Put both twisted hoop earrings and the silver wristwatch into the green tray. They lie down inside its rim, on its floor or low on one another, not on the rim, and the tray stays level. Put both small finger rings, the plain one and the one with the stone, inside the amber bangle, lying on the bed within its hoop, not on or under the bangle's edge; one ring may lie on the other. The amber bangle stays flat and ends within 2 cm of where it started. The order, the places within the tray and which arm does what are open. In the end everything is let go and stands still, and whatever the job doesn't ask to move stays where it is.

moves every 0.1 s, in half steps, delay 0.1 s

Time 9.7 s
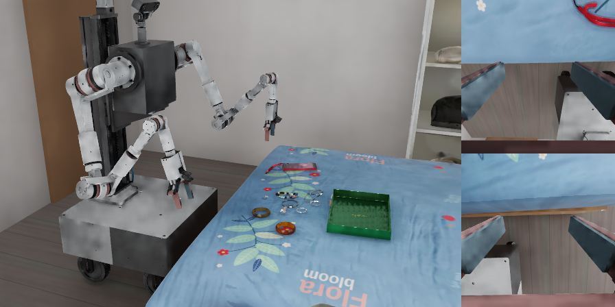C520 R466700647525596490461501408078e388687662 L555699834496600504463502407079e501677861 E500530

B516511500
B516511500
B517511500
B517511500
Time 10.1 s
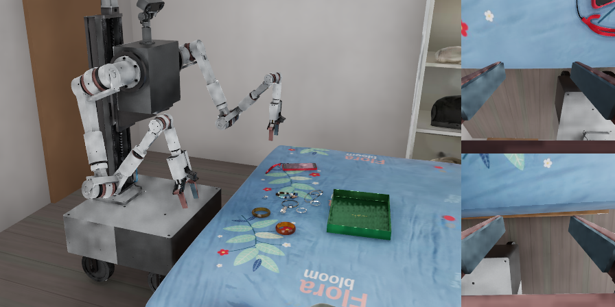C520 R470700648525596490461501408078e393687663 L560699835496600504463502407079e506677862 E500530

B517511500
B517511500
B517511500
B517511500
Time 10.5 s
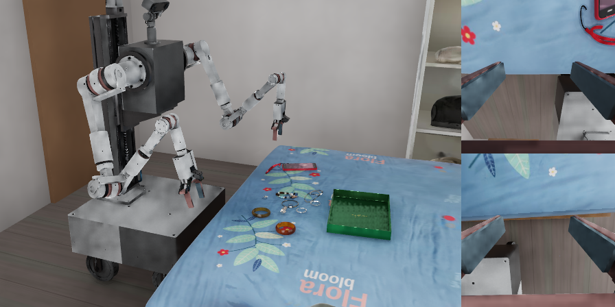C520 R476700649525596490461501408078e398687664 L565699836496600504463502407079e511677863 E500530

B516511500
B516512500
B516511500
B517511500
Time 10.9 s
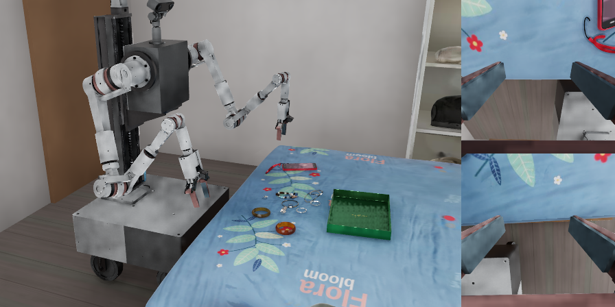C520 R481700650525596490461501408078e403687665 L570699837496600504463502407079e516677864 E500530

B517511500
B517511500
B517511500
B516511500
